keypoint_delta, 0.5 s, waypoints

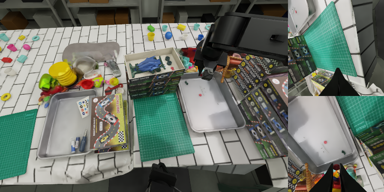R 224 398 333, 2 100 -2, -93 3 36, 11. L 52 483 14, 18 74 64, -21 67 -71, 0. Base. Camera 567, -1 86 50, 100 1 0

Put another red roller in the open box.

R438459505463500494492498499 L500500500 B500500500
